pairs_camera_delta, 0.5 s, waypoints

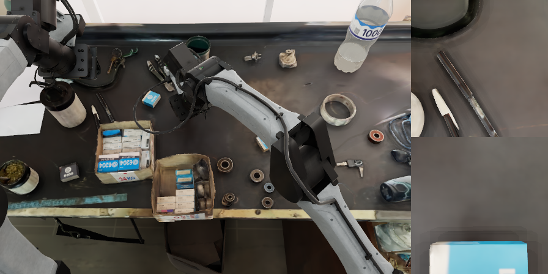R -51 -74 814, -22 18 96, 85 -45 28, 34. L -284 -156 680, 3 -3 100, 100 1 -3, 67. Camera 708, -3 -49 -87

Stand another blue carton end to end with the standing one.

R: position x=+18 y=+5 z=-38 rotation rx=-0.2 ry=+13.3 rz=+20.6 grip=-4 | L: position x=+0 y=+0 z=+0 rotation rx=-0.1 ry=-0.1 rz=+0.0 grip=+1
